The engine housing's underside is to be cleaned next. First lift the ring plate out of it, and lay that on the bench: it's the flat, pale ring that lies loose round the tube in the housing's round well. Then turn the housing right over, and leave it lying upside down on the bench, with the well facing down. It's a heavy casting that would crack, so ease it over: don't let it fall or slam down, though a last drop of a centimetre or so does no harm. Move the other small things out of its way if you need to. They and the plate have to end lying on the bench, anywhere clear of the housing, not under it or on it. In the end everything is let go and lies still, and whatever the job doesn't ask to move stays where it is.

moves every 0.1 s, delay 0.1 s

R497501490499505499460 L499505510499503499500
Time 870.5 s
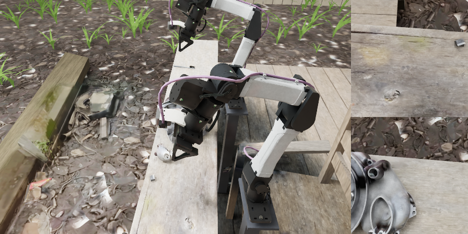C538 R502653577457590499502502600090 L496648402452588502504500600090

R495502480499509498460 L498511519499507497500
R492506468498515497462 L497518531498511495500
R490510465497520497484 L497522535497512495500
R491510473498521497491 L496520530497510495500
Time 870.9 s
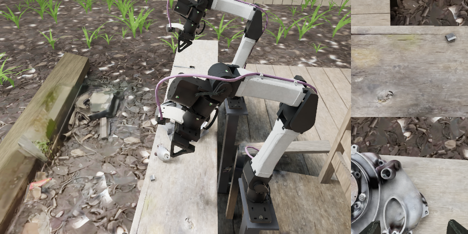C538 R500653568459591499505503600039 L496651410455589506514500599090

R491513476498524497500 L496521528497509495500
R492516475498526496500 L494521529497509496500
R493515477499524497500 L496520527497509496500
R492518476499525497500 L496521529497509496500
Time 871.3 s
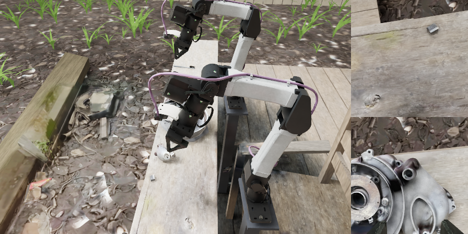C538 R498657557463593503522505597035 L495658420461592509527502596090

R492519475499526498500 L495521530496510496500
R493517477499523498500 L495520528497509496500
R493519476499523498500 L495522529497510495500
R492519476499525499500 L495524530496510495500
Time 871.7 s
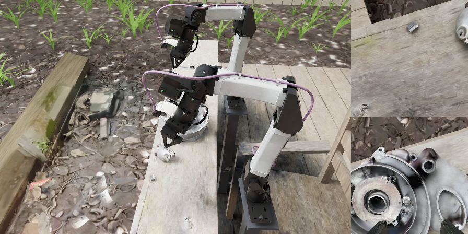C538 R496664546469595508540505592035 L494664431467594511539503592090

R493516478499522499500 L497522528496510496500
R492518477499522499500 L497524529496510495500
R491518476499524500500 L497524529496511495500
R492516478499521500500 L497522526497510496500
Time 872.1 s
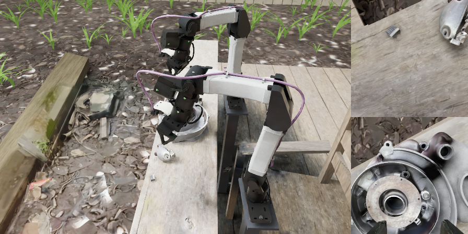C538 R494671538475596512556504582035 L493671441473596512550504586090

R493521477499521499500 L497523529497511495500
R493523478499523499500 L496523530497512496500
R494520480500520499500 L497521528497512496500
R494524479500521499500 L495521530497513496500
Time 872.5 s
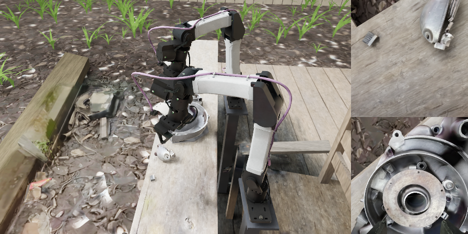C538 R492679529480597514571504571035 L492680450481598511560503580090

R494527479499522498500 L494519531498514497500
R495524482499520498500 L494517529499513497500
R496529483499520497500 L496518525499512497500
R498529484499519497500 L497517520499510497500
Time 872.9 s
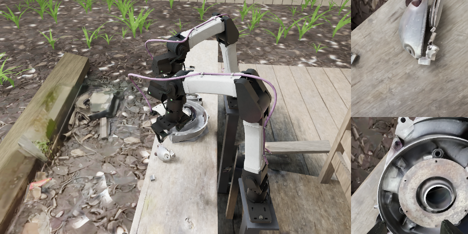C538 R489689522485598517584503554035 L491689459487599509570503571090

R498528485498518497500 L497514518499510497500
R500520489499513498500 L498509514500507498500
R500516493499511498500 L499506510500506498500
R501515495499510498500 L500504507501505499500
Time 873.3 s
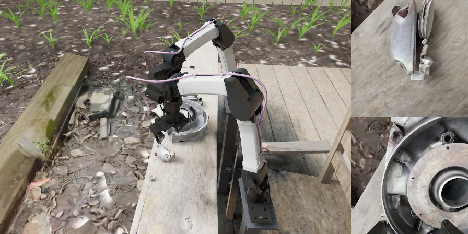C538 R488696518489598517590503543035 L490693463490599508574502567090

R503517497500509497500 L501504506500505498500
R504518498500508496500 L501505506500504498500
R505517500501507496500 L502506506500504498500
R507515501502505495500 L502504505500503498500
